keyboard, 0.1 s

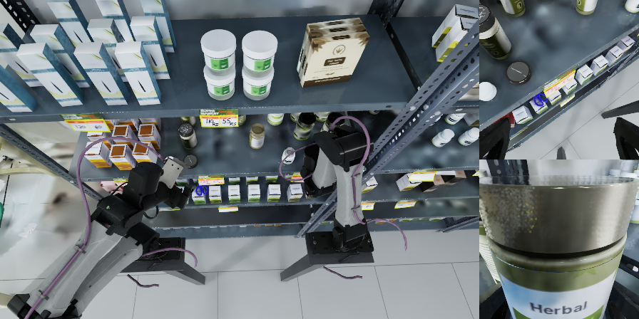R 358 857 527, 65 15 74, 75 2 -66, 66. L -180 737 324, 40 68 62, 84 0 -54, 82. Camera 905, 0 88 48, 100 0 0

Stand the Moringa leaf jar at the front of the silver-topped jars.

R> f1 x15
